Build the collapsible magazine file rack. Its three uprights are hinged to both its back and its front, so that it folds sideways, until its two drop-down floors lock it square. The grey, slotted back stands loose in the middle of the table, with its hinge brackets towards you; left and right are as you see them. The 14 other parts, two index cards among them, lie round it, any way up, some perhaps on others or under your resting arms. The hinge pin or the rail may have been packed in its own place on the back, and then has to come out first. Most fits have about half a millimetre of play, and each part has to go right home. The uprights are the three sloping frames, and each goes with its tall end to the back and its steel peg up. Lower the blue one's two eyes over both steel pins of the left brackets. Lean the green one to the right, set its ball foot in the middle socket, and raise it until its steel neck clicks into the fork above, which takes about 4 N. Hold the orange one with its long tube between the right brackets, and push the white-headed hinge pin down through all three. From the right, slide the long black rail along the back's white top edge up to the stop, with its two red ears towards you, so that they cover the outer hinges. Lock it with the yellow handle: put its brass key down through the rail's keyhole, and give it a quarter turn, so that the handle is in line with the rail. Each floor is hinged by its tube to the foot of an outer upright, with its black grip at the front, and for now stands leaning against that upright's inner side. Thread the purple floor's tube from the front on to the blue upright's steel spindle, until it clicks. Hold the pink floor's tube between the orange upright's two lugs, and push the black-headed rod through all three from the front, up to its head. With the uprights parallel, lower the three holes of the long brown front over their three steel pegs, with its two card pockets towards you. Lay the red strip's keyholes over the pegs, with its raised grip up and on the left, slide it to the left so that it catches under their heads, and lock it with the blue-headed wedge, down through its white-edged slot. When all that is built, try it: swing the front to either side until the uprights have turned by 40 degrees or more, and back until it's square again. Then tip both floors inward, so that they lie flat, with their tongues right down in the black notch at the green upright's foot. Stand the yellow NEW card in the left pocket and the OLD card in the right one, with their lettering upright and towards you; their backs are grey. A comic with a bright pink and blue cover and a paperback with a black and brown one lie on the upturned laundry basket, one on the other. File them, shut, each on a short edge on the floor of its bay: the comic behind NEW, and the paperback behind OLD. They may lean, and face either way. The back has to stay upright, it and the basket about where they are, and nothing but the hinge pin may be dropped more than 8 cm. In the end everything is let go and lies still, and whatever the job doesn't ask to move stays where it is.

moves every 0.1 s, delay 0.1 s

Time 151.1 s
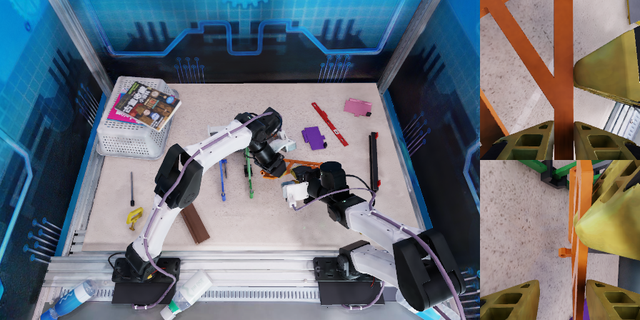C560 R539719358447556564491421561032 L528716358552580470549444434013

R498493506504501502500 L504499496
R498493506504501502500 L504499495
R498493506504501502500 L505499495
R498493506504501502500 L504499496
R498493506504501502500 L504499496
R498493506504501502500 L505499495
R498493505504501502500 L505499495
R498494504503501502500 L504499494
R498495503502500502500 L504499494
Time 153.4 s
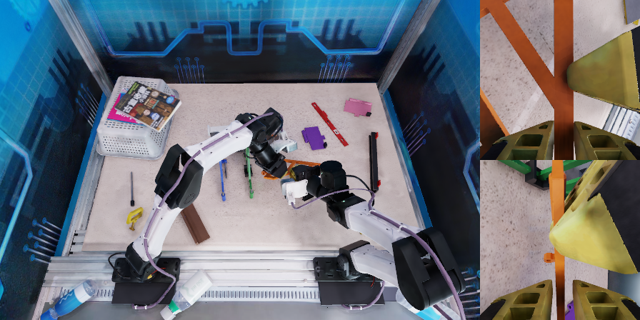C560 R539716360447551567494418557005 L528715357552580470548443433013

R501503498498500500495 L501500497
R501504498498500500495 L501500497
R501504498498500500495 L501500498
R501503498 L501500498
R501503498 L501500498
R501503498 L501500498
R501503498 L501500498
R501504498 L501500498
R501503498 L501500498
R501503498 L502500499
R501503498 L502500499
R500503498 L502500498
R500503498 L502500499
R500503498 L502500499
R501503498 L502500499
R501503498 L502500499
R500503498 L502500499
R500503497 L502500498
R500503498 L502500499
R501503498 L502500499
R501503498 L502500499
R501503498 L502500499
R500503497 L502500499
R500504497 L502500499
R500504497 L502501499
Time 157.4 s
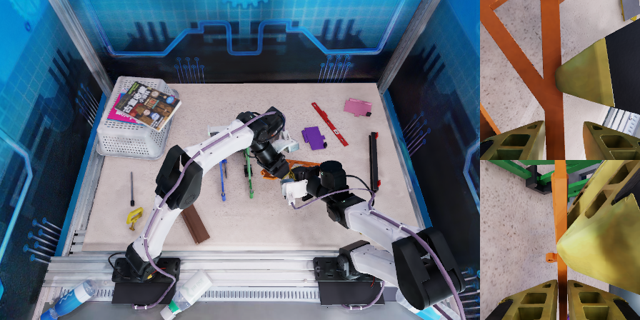C560 R538716360445550566495418558006 L528711357551581470546445430026

R503505499499501498495 L479476536513479505500
R503504499 L480478546523466508500
R513499505500511505495 L481476549533456509507
R524494511500521512495 L486471554541450507507
R539490516500534521495 L491472551544449504505
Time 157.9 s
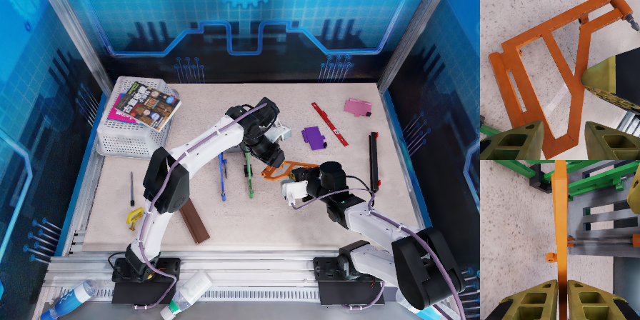C560 R541719359449553568504422563006 L524703365547588509572468438033

R552483523503543528495 L492475550545448502500
R557481524502548532495 L488480550545447501500
R558483524500549535495 L484480550546447500500
R538479521495542541495 L484477547545451497500
R520476518491536546495 L485475544544455495500
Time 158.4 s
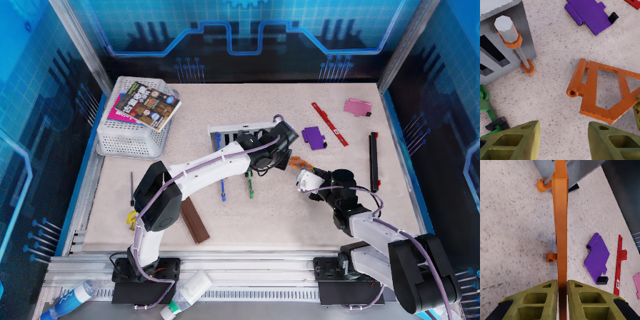C560 R558720364474548584562442552005 L528700372527572564594494467034

R498475514487526547495 L485485544536463496500
R486473513484519547495 L485501543528469498500
R484477511487514540495 L484515540518477501500
R485485506489510534495 L485517537511483501500
R489493503491506525495 L485506530509487499500
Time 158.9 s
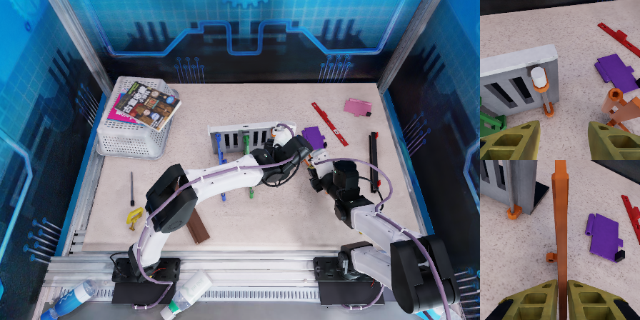C560 R556715367472549582590484540005 L530703379514558581599500483033

R491495503494504519495 L485497526509488497500
R493492505498501512495 L484494523509488497500
R494488506501500507495 L484495521508489498500
R495487507503499504495 L483496520508489499500
R496487507503499503495 L483496520507489499500
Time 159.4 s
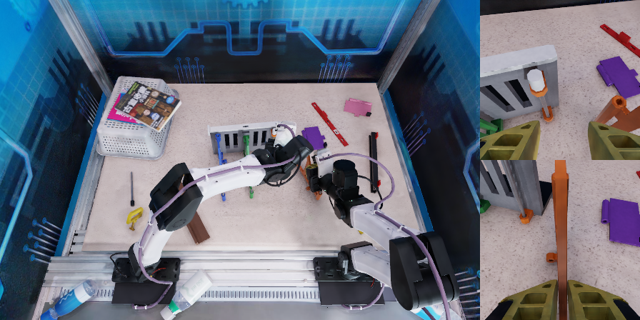C560 R555717366469552579593501536005 L530703381514556581599498484034

R496487507504498502495 L483497519507489499500
R496486507504498502495 L483497519507489499500
R496486507504498501495 L483497519507489499500
R497486507504498501495 L483497519507489499500
R497486507504499501495 L483497519507489499500
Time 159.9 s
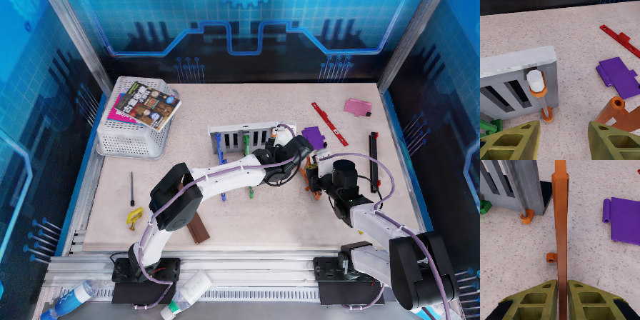C560 R555717366468552579593502537005 L530702381514556582599498485033

R497486508504499501495 L484498517506490500500
R497486508504499501495 L487501512505492500500
R497486508504499501495 L492503506503495501500
R497486508504498501495 L495503502502496501500
R497486508504498501495 L495504501501497502500
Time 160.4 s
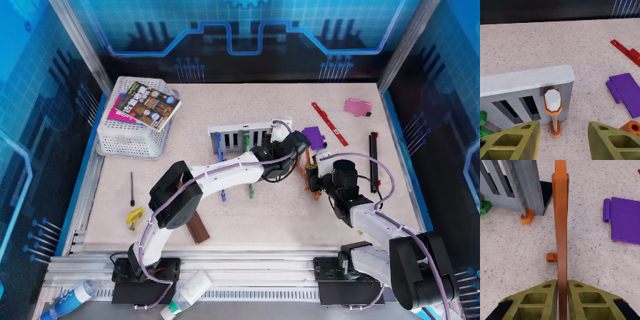C560 R555718366468552579593502536005 L527701386509552585600497491034

R497486508504498501495 L495505501501497502500
R497486508505499501495 L496505501501497502500
R498486508505499501495 L496505501501497502500
R498487507504499500495 L496504501501498502500
R498487507504499500495 L496503500
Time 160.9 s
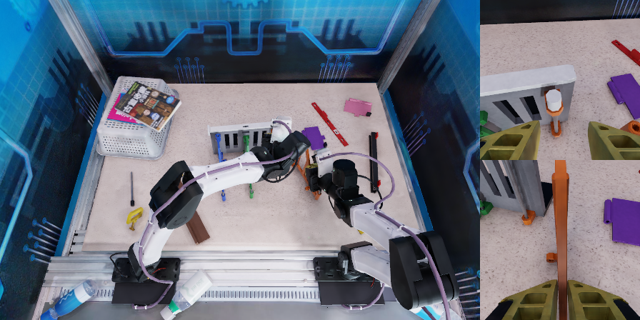C560 R554717367467552579593502537005 L527701386509552585600497492034

R498487507504499500495 L496503500
R498489506504499500495 L496503500
R499490505503499500495 L496503500
R499491504503499500495 L496503500
R499492504503499500495 L496503500
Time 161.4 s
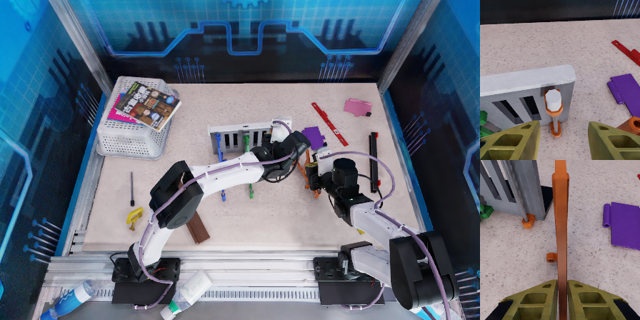C560 R554716367467551580593502537005 L527701386509551585600497492034

R499493503 L496503500
R499493503 L496503500
R499493503 L495507506501497502500
R499493503 L494510512500497502500
R499493503 L494514519500497502500
R499493503 L495514523500497501500
R499493503 L498510522
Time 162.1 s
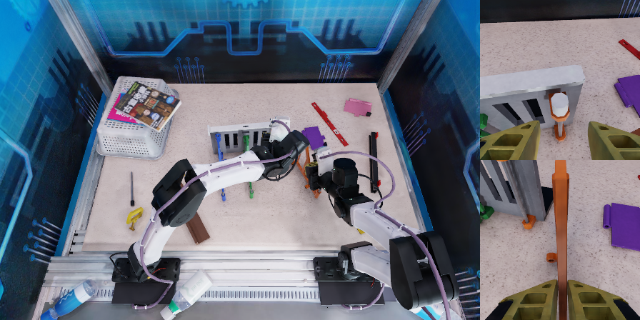C560 R554715367467550580593502537005 L525706391504552585600498496034

R500494503 L501507519
R500496502 L504504512
R500496502 L505502506
R500497501 L505501502
R500497501 L505501501
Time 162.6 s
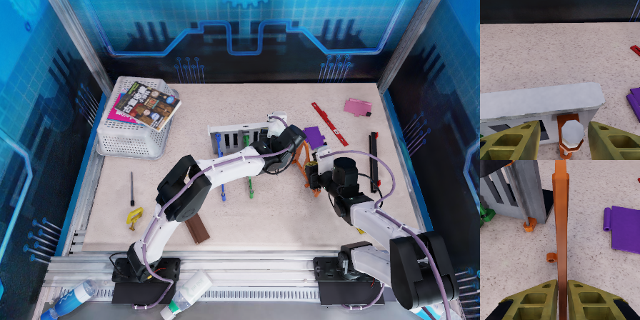C560 R554715368467550580593502537005 L525707395503551586600498498034

R500497501 L505501500
R500497501 L505501500
R500497501 L505501500
R500497501 L504502500
R500497501 L504502500
R500497501 L504502500
R500497501 L503502500
R501497501 L503502500
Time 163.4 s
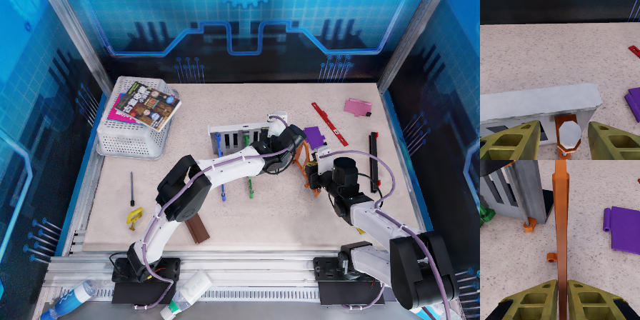C560 R554715368467550580593502538005 L525707395504551586600498497034

R500497501 L503502500
R500498501 L503502500
R500498501 L503502500
L503502500
L502502500
hold
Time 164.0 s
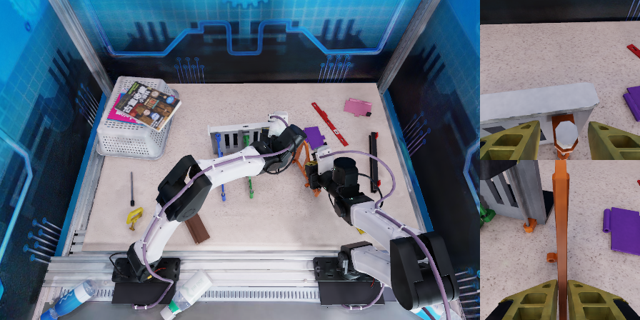C560 R554715368467550580593502538006 L526707395505551586600498496034

hold
hold
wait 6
L500500500501500500495
L500499500501500500495
L499500500500500501495
